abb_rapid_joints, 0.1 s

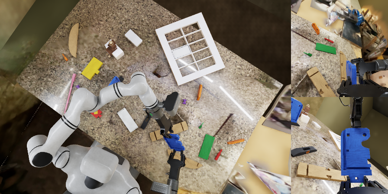R joints -68 110 -85 -118 -57 -53 46, 232 -285 108, 92 24 -30, 37 -74 56, 36. L joints -100 -101 108 31 68 87 -151, 294 -190 210, -33 -66 -67, -87 -7 49, 26. Camera 292 -54 1163, 10 5 -99, 48 -88 1
T_ROB_R: MoveAbsJ [-67.9,110.4,-84.6,-118.2,-56.9,-53.2,46.2], vmax, fine, tool0;
T_ROB_R: g_MoveTo 35.9;
T_ROB_L: MoveAbsJ [-100.2,-100.6,107.9,30.5,67.5,87.5,-150.6], vmax, fine, tool0;
T_ROB_L: g_MoveTo 26.1;

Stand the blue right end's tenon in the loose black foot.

T_ROB_R: g_MoveTo 0.0;
T_ROB_L: MoveAbsJ [-100.1,-101.4,108.2,31.1,67.9,86.6,-150.8], vmax, fine, tool0;
T_ROB_L: g_MoveTo 25.8;
